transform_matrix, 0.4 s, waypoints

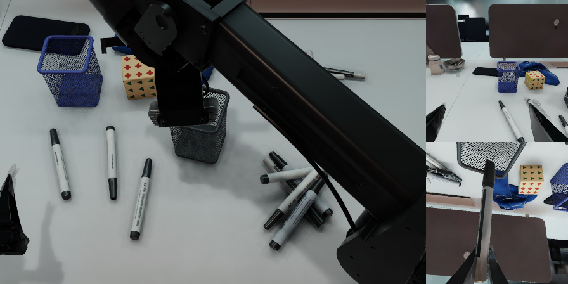R 422 36 227, 69 -4 -73, -1 100 -7, 12. L 247 291 160, 100 -3 -1, -3 -100 1, 88. Camera -24 -16 687, 53 3 -85, 1 -100 -2
right matrix: -0.726 -0.012 0.687 0.422 -0.058 0.997 -0.043 0.036 -0.685 -0.071 -0.725 0.227; gripper: 0.012
left matrix: 0.013 -0.027 1.000 0.247 0.008 -1.000 -0.027 0.291 1.000 0.008 -0.013 0.160; gripper: 0.088

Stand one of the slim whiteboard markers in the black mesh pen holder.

right matrix: -0.735 -0.016 0.677 0.440 -0.069 0.996 -0.051 0.045 -0.674 -0.084 -0.734 0.192; gripper: 0.000
